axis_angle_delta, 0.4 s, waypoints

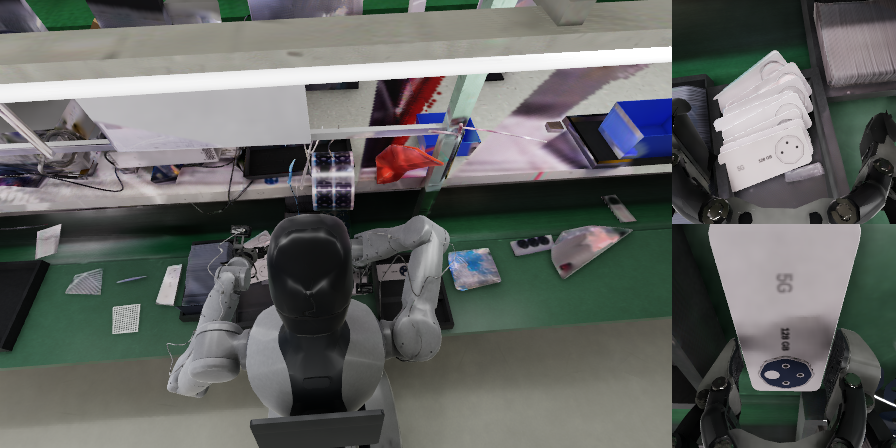R 380 -163 37, 0 0 -100, 3 100 0, 71. L 458 246 230, 81 -11 -57, -13 -99 0, 120. Camera -179 -50 1368, 53 -2 -85, -7 -100 -2

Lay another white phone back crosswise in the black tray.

right position: -0.4 -1.3 7.2; rotation: 0.00 -0.02 -1.00 19.1; gripper: 6.1
